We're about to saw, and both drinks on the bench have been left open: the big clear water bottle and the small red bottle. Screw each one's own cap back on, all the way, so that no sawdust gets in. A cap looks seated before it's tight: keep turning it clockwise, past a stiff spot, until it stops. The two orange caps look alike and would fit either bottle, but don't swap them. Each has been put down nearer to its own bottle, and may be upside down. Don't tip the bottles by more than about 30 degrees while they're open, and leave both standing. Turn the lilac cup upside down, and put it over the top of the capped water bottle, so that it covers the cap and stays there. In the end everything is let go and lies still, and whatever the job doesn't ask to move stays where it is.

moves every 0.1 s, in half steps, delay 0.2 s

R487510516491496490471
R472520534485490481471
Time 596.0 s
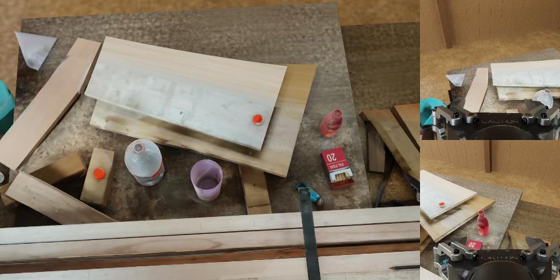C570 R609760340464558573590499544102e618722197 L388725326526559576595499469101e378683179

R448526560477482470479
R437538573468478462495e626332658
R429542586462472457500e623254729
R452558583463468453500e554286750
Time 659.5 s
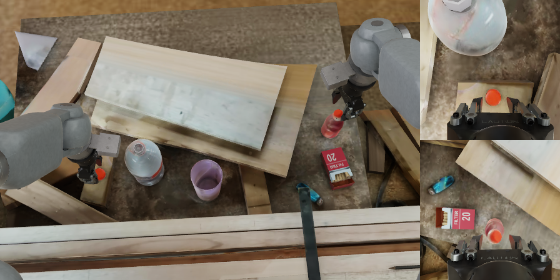C570 R575789378498600500468500595048e593661307 L428810347500600501490501401043e407662297

R388476455517536535540e591500440 L502508500
R374492451513532534540e577530450 L502506500
R368502452510528536540 L502504500500502500460
R373506447509526534523 L502504502500502500460
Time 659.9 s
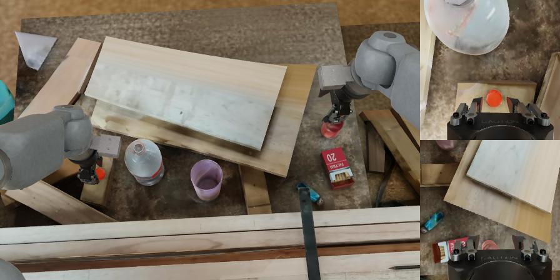C570 R562779377483598513490485598059e606655298 L428813347500600502490502401043e408664298

R377506449507526534512 L502504500500500500469
R375506447505524533500 L502504500500500500474
R379508450505522533500e519568485 L502502500500500500474
R377508447503520533500e512574490 L502502500500500500474
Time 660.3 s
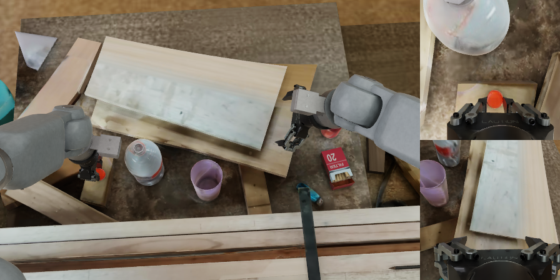C570 R533779368462588529520478595101e616665292 L428813348500600502489502401027e408664298

R379510448501520533500 L502488500
R379508450501518531500 L502474500
R377510449501516531500 L500444498
R377510449499514530500 L499426494
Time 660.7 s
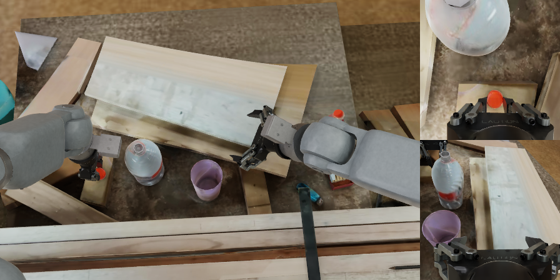C570 R509781361449576539540481589101e616679291 L428812348501600502489502401027e408663297

R380516450497512528500e465592506 L512412500
R380516454500512526500e457602501 L526408500
R395520459498510524500 L542408503
R409520463499506518500 L554410507e502454486
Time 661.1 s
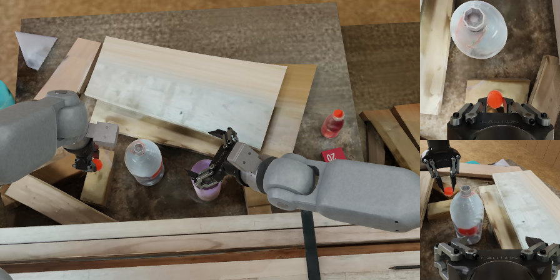C570 R484782352439564546553490584101e610694293 L429796349500600502489502401027e406652294

R440518482500506510500 L559414510e508460489
R454516484499504508500 L563414512
R480508497e487526494 L559430510
R494504501e497516493 L560444506
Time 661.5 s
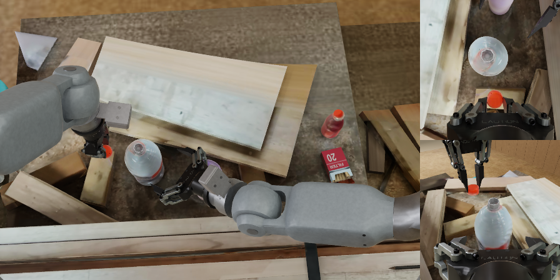C570 R467786345434557549558497581101e601707294 L439777351500600502490502401027e407642291

R501500504 L549470500
R503500505 L540484501
R504500503 L521496497
R502500502 L507500497
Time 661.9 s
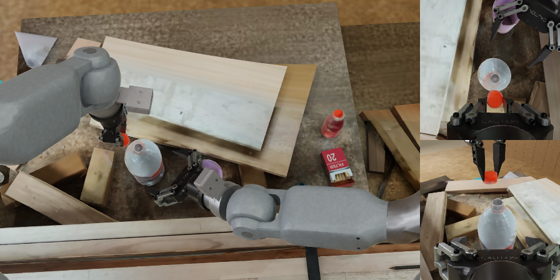C570 R465786345434556549559498581101e599710294 L449767353501600503490503401027e411637291

hold
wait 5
R480520521
R457540538
R455542539
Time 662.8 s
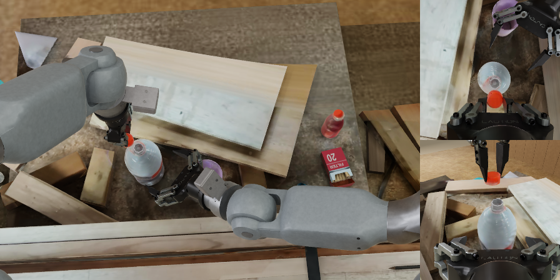C570 R465787346434556549559498581101e598710294 L452767353501600502489502401027e412636292

R468538535
R477528529
R482522521
R488514512e484516497
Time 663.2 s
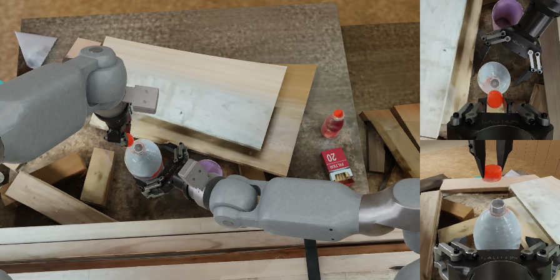C570 R457794352434556549559498581101e589714297 L452767353501600502489502401028e412636292

R492510509e491514494
R495506503500500500460
R497504504500500500460
R498502500500500500460
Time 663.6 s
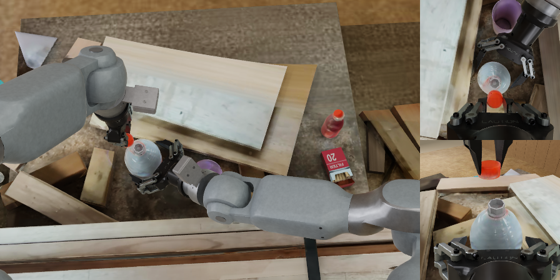C570 R454797355434556550559498581097e586717297 L452767353501600502489502401028e412636292

R500502500500500500460
R500502500500500500460
R500502500500500500460
hold
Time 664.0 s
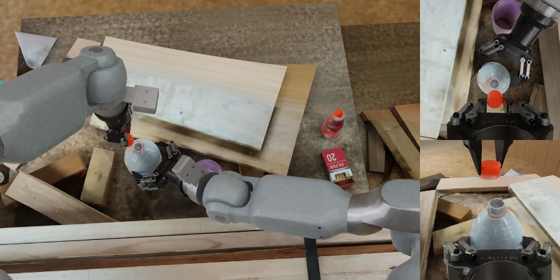C570 R454797355434556549559498581083e585717297 L452767353501600502489502401028e412636292

hold
L511508498504500503490
L519516495507500505490
L526524492509502506490
L526524492509502506490
L519520493505502505490e527494510
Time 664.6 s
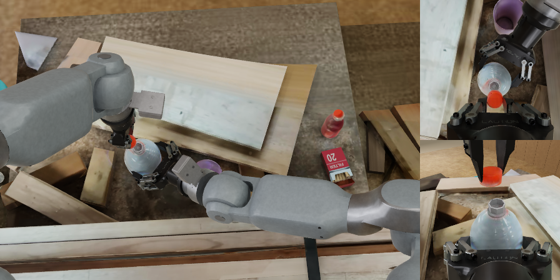C570 R454797355434556549559498581083e585717297 L453769353498600505490505401028e414636293

L515516496504502503490e529490511
L503516505
L499516504
L500514502
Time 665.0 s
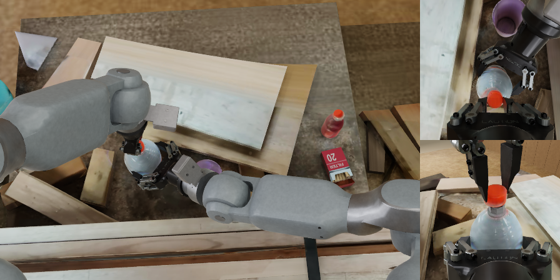C570 R454797355434556549559498581083e585717297 L457773352495599509489509401028e418636295

L499510504
L500514502e515498507
L500516500e519498507
L500514500
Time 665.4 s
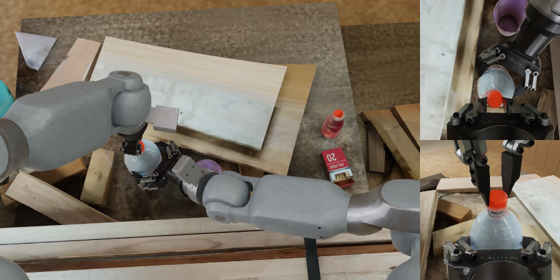C570 R454797355434556549559498581083e585717297 L457776352495599510489509401028e419637296

L500510500500516500490
L500510498498534502490
L500510498497558506490
L498510498495574507490
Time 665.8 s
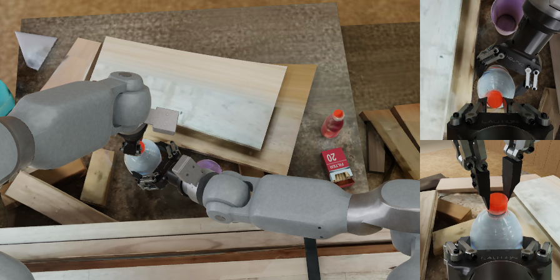C570 R454797355434556549559498581083e585717297 L457777353495599510481509402028e421637297

L499510496495580505490e504504503
L500506498495578505490e492508501
L503504496495576505490
L503502496495578505490
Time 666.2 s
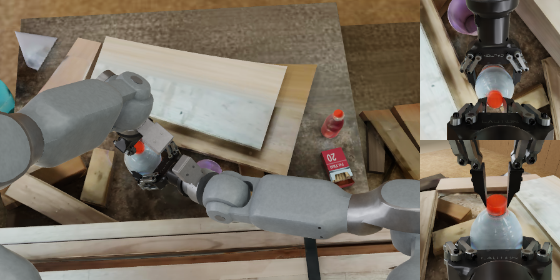C570 R454797355434556549559498581083e585717297 L456778352495599510433504426028e425635297

L501502496495580505490
L501502496495578505490e484510499
L501502496495578507490e474516498
L505502497495576505490
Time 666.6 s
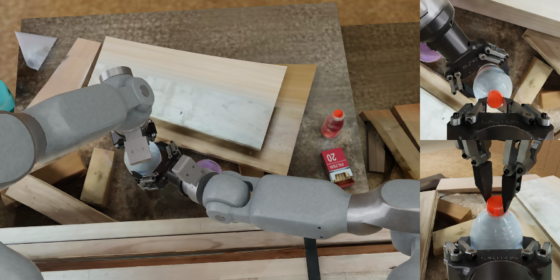C570 R454797355434556549559498581083e585717297 L456778352496600509403498476028e426635298

L503502496493576505490
L503502496493578505490
L503502496493578505490
L503500496495576505490
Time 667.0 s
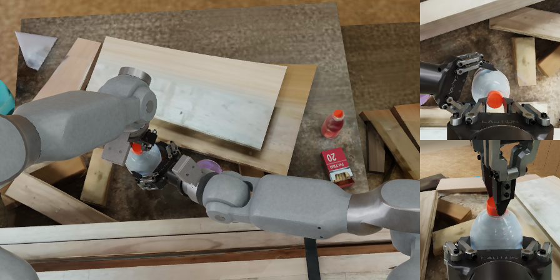C570 R454797355434556550559498581083e585717297 L456778352496600508406493534028e423637298

L503500496495576505490e532478501
L500500500500500500490
L500500500500500500490
L502498500498518500490
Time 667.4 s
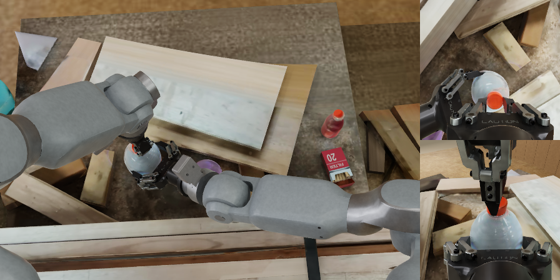C570 R454797355434556550559498581083e585717297 L455778352495600507432491573028e424636298

L502496498500508500490
L502496498
L502496498
L502496500
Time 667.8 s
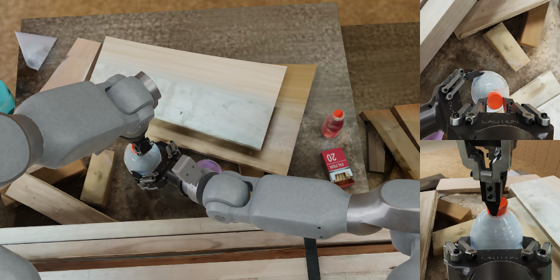C570 R454797355434556550559498581083e585717297 L455778352495600507435491575027e424636298

L502496500
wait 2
L502496500498518500490e530480501
L502498500498534502490e540476503
L500500500500500500490
L500500500500500500490
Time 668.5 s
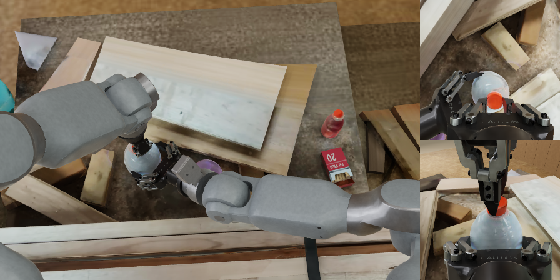C570 R454797355434556549559498581083e585717297 L455778352496600507441492581027e426634298

L502500500500510500490
hold
hold
hold
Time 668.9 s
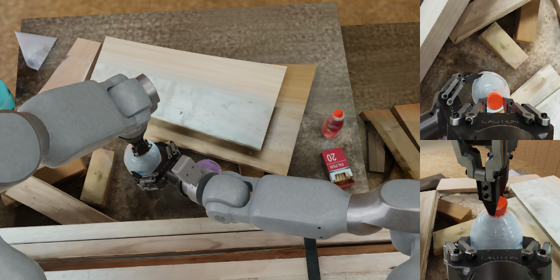C570 R454797355434556549559498581083e585717297 L455778352496600507444492582027e428633298

L500500502497526504490
L500500502497552506490
L500500500500500500490
L500500500500500500490
L502500500498514500490
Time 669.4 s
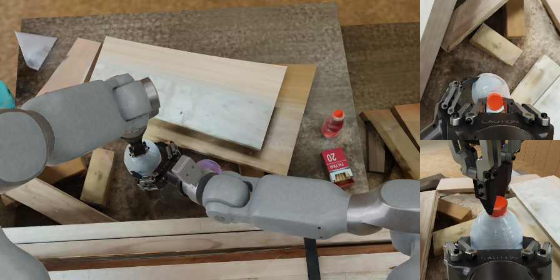C570 R454797355434556549559498581083e585717297 L455778352495600506458492590028e430632298

L500500500500508502490
hold
hold
hold
